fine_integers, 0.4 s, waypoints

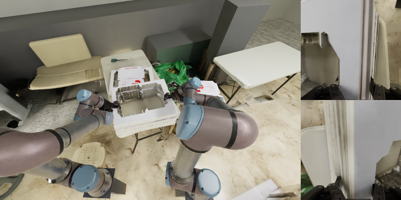R 577 -142 137, 23 49 -84, -21 87 45, 56. L 471 263 130, 27 -39 -88, -21 87 -45, 58. Camera -74 -39 958, 62 4 -79, 3 -100 -2
57689,-14166,13698,-2221,27666,7123,5636,47117,26321,13043,-4016,28248,-6412,5789

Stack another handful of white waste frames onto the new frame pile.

57727,-14342,15185,-2124,27673,7128,8760,47040,26537,14594,-3939,28215,-6496,8150
